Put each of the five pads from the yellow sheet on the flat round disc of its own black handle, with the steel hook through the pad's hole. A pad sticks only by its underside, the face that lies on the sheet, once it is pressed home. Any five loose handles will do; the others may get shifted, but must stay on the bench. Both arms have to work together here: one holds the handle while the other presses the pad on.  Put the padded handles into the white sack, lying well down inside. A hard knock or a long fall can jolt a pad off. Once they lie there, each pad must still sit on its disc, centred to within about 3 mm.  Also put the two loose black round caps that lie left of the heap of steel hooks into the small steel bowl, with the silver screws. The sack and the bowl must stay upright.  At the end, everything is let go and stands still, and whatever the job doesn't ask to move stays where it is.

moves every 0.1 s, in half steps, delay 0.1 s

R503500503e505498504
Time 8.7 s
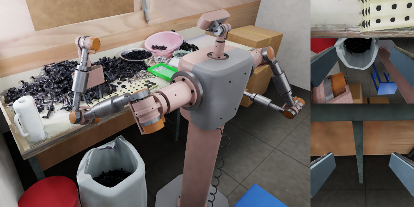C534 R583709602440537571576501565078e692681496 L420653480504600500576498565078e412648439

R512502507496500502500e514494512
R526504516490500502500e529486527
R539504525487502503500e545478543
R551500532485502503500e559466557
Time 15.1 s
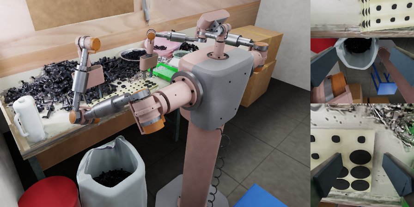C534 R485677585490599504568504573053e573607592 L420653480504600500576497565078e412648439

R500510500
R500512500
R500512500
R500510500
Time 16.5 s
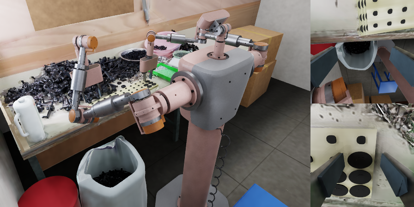C534 R485679585490599504568504573051e573609592 L417652485507600501580494560078e411646439

L459500536504510495500e492480501
L451502537504510495500e492478501
L444504539504510495500e492476501
L435506537505512497500e492474501
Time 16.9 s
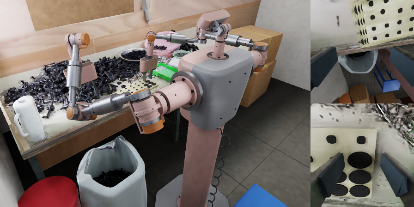C534 R485679585490599504568504573051e573609592 L407653493511599503585489552078e409641439

L428508533506512500500e490472499
L420510527504512501500e490470499
L415512520503514503500e490470499
L413514513502512504500e490470499
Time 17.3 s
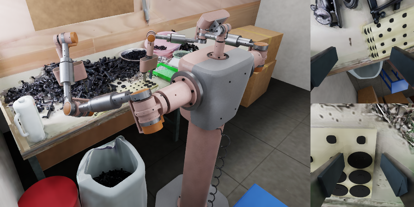C534 R485679585490599504568504573051e573609592 L390655499511599506591488540078e408636439

L411518506500512506500e491472498
L410520498499514507500e491474498
L412520489499514507500e493474496
L418520483499514507500e493476496
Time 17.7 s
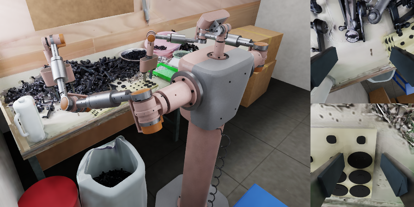C534 R485679585490599504568504573051e573609592 L372659499507600505596492528078e406630439

L423520477496514507500e494478498
L431516473495512506500e494478498
L439514473495510506500e495480496
L449514473496510505500e495484496
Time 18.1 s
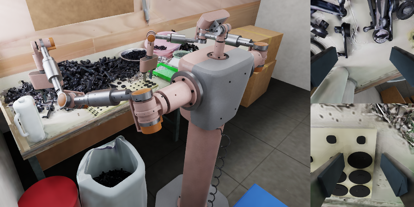C534 R485679585490599504568504573051e573609592 L357663494502600502598498518078e405625439

L460512477496508505500e497488497
L470508483497506503500e498490499
L482504490e500494500
L494502495e500498500
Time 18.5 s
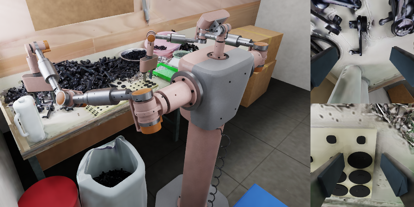C534 R485679585490599504568504573051e573609592 L350665491500600500599500513078e404623438

hold
hold
hold
hold
L499510502500500500460
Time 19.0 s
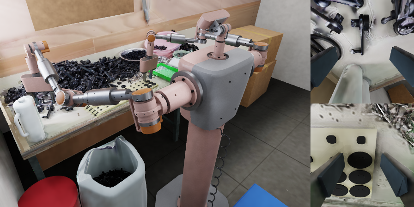C534 R485680585490599504568504573051e573609592 L350665490500600500599500513068e404624438

L499522502500500500460
L500528500499500502462
L498530499499500502478
L497528500498500499492
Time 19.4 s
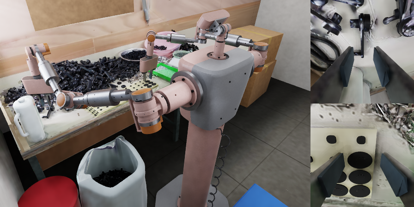C534 R485680585490599504568504573051e573609592 L350670491499600500599501513024e405626438

L497528500
L500528500
L500528500
R499506502 L499526502
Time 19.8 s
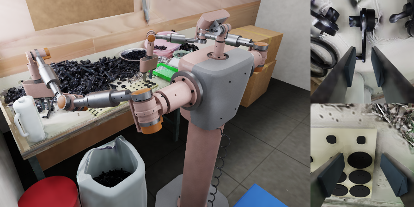C534 R485680585490599504568504573051e573609592 L349676490500600499599501513022e405629438

R500514503502496501500 L500526500
R500516500 L500524500e507524504
R502516501 L500526500e507522504
R500508500 L502526501
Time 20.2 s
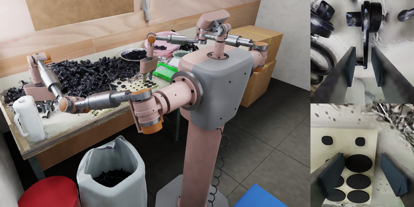C534 R485682586490599504567504574051e574610593 L349680490499600499599501513022e406632437

L501526498
R502504501501500498495 L500514500500498500479
R502504501501500498495 L500504500500498500479
R502502501500500500494 L500500500500500500495
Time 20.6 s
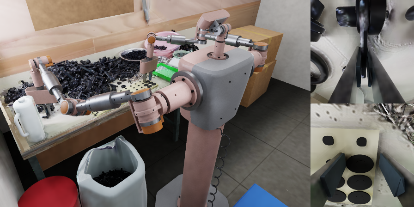C534 R484682585489599504567504574047e574610593 L349684490500600499599501514006e406634437

R502502501500500500494 L500500500500500500495
R502504501501500498494 L500500500500500500495
R502502501501500498495
R502502501500500500494
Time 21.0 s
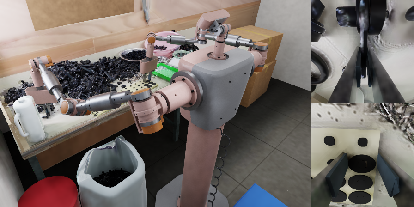C534 R484682585489599505567504574040e573610593 L349684490500600499599501514006e406634437

R502504501498500499494
R502504501500500500494
R502502501500500500495
R502502501501500498495
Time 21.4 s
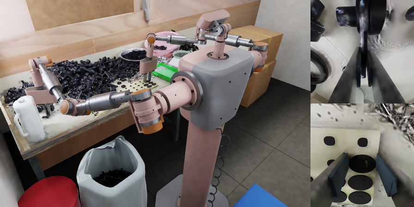C534 R484682585489599504567504574038e573610592 L349684490500600499599501514006e406634437

R503504500501500498507
R502504501
R503490503 L500480500
R502478501 L500460500
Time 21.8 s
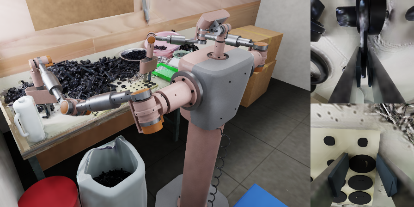C534 R484682585490599505567503574038e573609592 L349683490500600499599500514006e406633437

R502468501 L504444495
R500462500 L508438491
R500458500 L514434486
R500458500 L517432480
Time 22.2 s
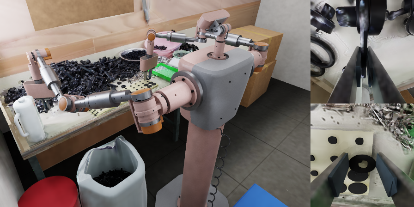C534 R485675586490599506567502574038e573606592 L351670488500600499599500514006e405629437

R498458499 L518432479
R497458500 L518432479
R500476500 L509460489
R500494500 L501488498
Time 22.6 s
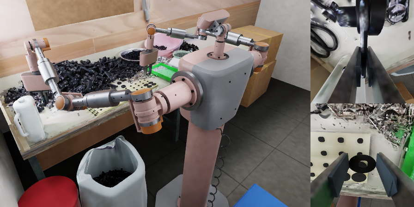C534 R485667586490599506567502574036e573602592 L355657485499600499599501513006e404626436

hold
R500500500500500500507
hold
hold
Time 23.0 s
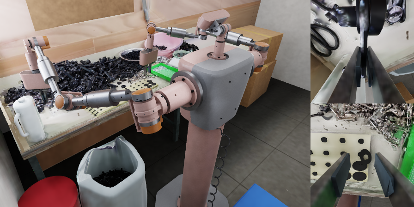C534 R485667586490599506567503574033e573602591 L355657485499600499599501513006e404626436

hold
R503502500498516499514
R504504501500532497512
R503506500501534496500
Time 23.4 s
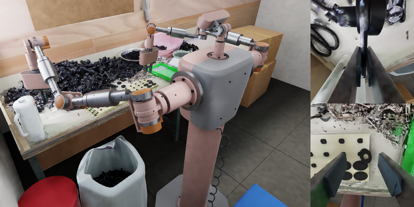C534 R485668586491599506576503565046e572602591 L355657485499600499599501513006e404626436

R504506498501532496500
R506506500501532496500
R504508501501534496500
R504508501500534497500
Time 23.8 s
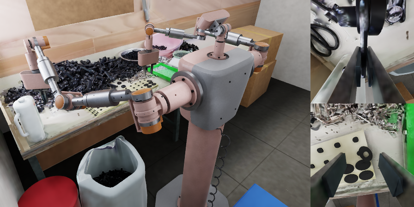C534 R486669586497600508592500540046e570602588 L355657485499600499599501513006e404626436

R503506500500532497500
R504506501501532496500
R506506500501534496500
R506506500501534496500
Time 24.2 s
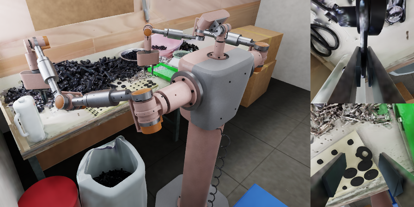C534 R487670586501600508598497518046e568602586 L355658485499600499599501513006e404626436

R503506500501534496500
R503506500500534497500
R504506498500534497500
R506508500501534496500
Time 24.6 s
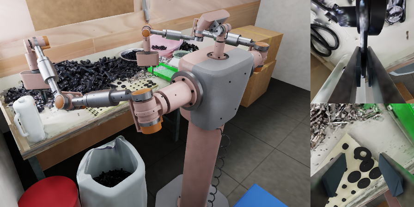C534 R488672586507599508599494488046e565602582 L355658485499600499599501513006e404626436

R504508501501532496500
R504510501501534496500
R504512498501534496500
R503516497500524497500e492518491
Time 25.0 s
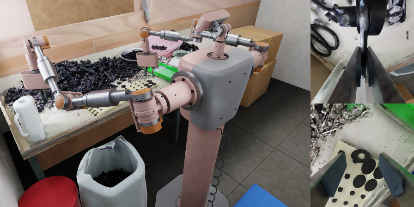C534 R489674586511599507594492466046e563603580 L355658485499600499599501514006e404626436

R501518498498516499500e495520496
R501516498498512499500
R502508501
R500508500
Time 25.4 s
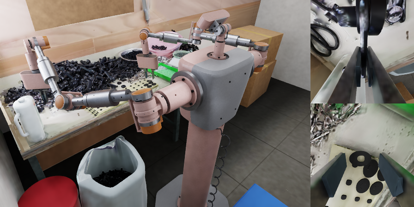C534 R490677586513599505590490458046e562606579 L355658485499600499599501514006e404626436

R500510500
R500512500
R500512500
R500510500
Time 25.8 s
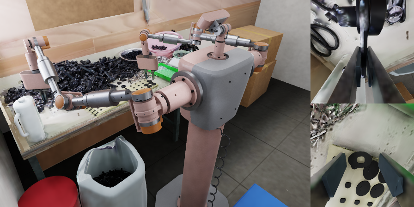C534 R490679586513599504590490458046e562607579 L355658485499600499599501514006e404626436

R500506500
hold
hold
hold
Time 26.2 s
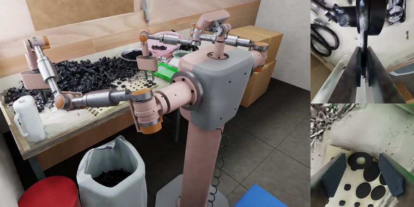C534 R490680586513599504590490458046e562608579 L355658485499600499599501514006e404626436

R499506502502506501500
R496512505502512501500
R497514503500508500500
R500514500
R500508500
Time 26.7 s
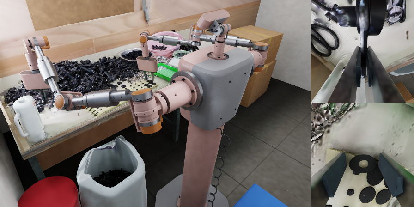C534 R489682587513599505587491452046e561608578 L355658485499600499599501514006e404626436

hold
R500502500500500500495
R500502500500500500495
R501504498500498500494
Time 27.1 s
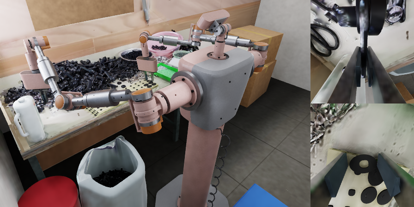C534 R489682587512599505587492452041e561608579 L355658485499600499599501514006e404626436

R501504498500498500494
R501502498500500500494
R503502500498500499495
R503502500498500499495
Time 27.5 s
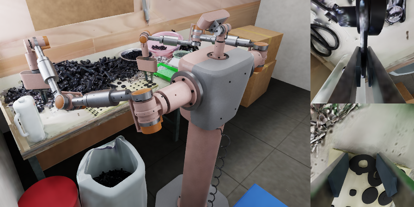C534 R488682587512599505588492452038e562609579 L355658485499600499599501514006e404626436

R501502498500500500507
hold
R503492500
R503482500
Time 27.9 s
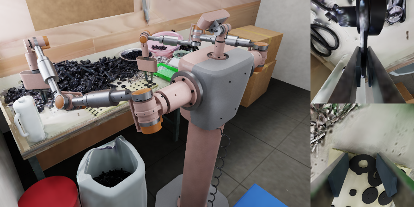C534 R489682587512599505587492452038e562608579 L355658485499600499599501514006e404626436

R503460500
R500440500
R497434500
R497434500
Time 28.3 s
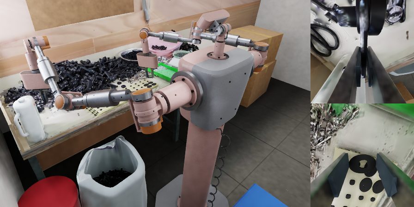C534 R489670587513599505588491452038e562603578 L355658485499600499599501514006e404626436

R498462499
R500490500
hold
hold
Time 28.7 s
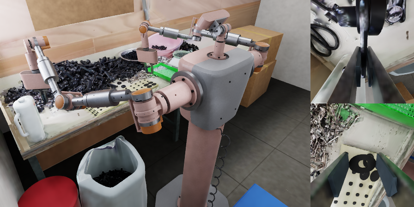C534 R489666587512599505588492452038e561600577 L355658485499600499599501514006e404626436

L506500505e502502501
L519502518504496495495e505504509
L536504538507492488495e510506522
L556506558510490482495e515506531
L576504572512486476495e521510541
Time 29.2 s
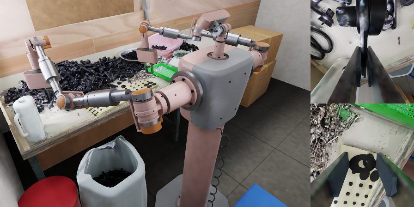C534 R489666587512599505588492452038e561600577 L361659491507600504598493520006e406627440

L592502583512484471495e527512549
L609498591511484468495e532512555
L622492595510484464495e538512558
L631486592506486458495e542510562
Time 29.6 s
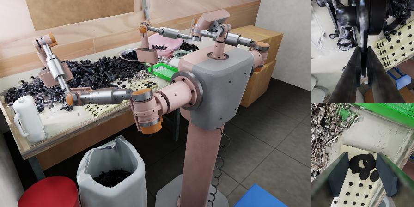C534 R489666587512599505588492452038e561600577 L383658510529595514589468533006e412629450

L640478589503488456495e548508564
L645472583500488453495e551508564
L647466574496490452495e554508561
L646460565492494454495e556504558
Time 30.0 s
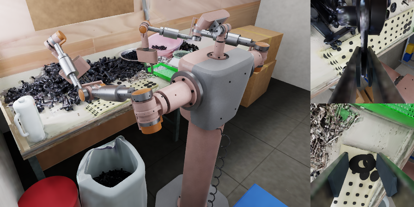C534 R489666587512599505588492452038e561600577 L413653527557580518569441543006e422631463

L640456555489498457495e557502556
L631454543488500458495e557502550
L619454532487502463495e555502544
L606456524487504468495e549500538
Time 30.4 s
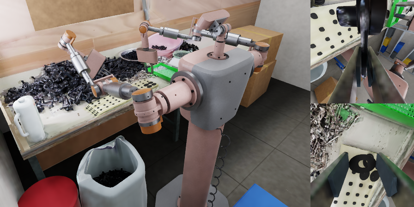C534 R489666587512599505588492452038e561600577 L440644536578561513547428551006e433632473

L590462518486506473495e544500532
L571468512490506478495e536498525
L552476507493504484495e527502518
L531486503496502492495e516504509
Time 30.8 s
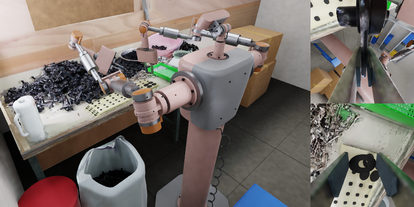C534 R489666587512599505588492452038e561600577 L455637539588548506537426556006e440631478

L512494502e507502504
hold
hold
hold
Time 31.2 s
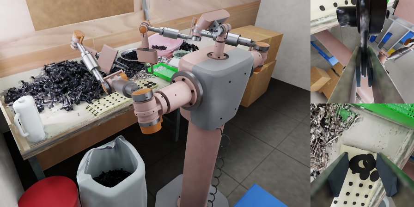C534 R489666587512599505588492452038e561599577 L457636539588547505536426557006e442632479

hold
R488468487493500505500
R475436474488498511500
R463434463483498517500
R456444456480498520500
R456450456480498520500
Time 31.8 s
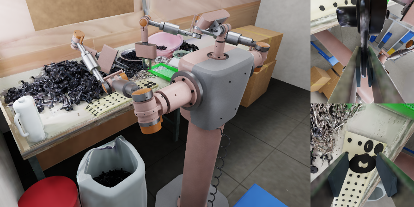C534 R482654578500600492589496455038e561594575 L457636539588547505536426557006e442632479

R458450457480498520500
R456450456480500520500
R455450457479500522500
R456450456479498522500
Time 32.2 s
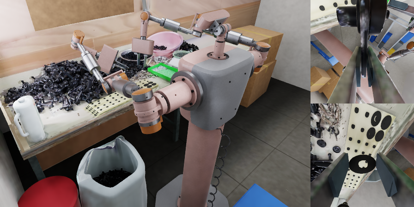C534 R473645570487597479590502456038e561593575 L457636539588547505536426557006e442632479

R456450456480498520500
R456450456480498520500
R456450456480498520500
R458450457480498520500
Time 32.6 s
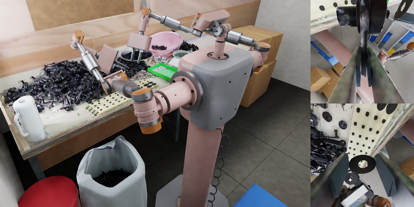C534 R464634561474590465589509456038e561592575 L457636539588547505536426557006e442632479

R456450456479498522500
R472476471487498512500
R489500488
R494508492499500502500
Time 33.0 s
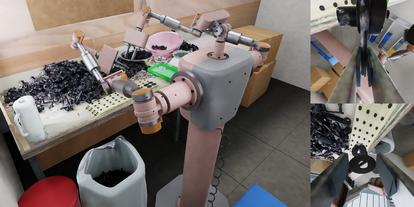C534 R458628555466583457589513456038e560592574 L457636539588547505536426557006e442632479

R494508492e500516506
R494508495
R494506495499500502500
R497504497
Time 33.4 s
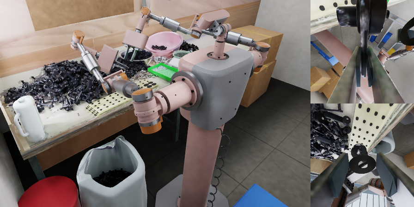C534 R457630553465583456589514456038e560594573 L457636539588547505536426557006e442632479

hold
hold
hold
R492514501
R484526500
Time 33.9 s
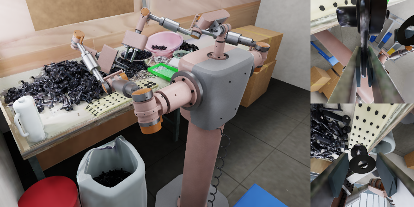C534 R456631553465582456589515456038e559595573 L457636539588547505536426557006e442632479

R486526498
R490520494
R492516491
R495510493
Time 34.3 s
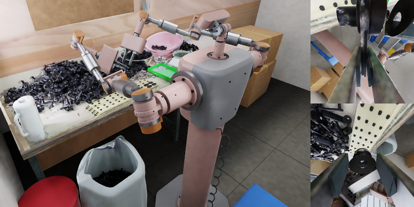C534 R454635552465582456589514456038e558595571 L457636539588547505536426557006e442632479

R497508495
R495508493
R495508493
R495508493
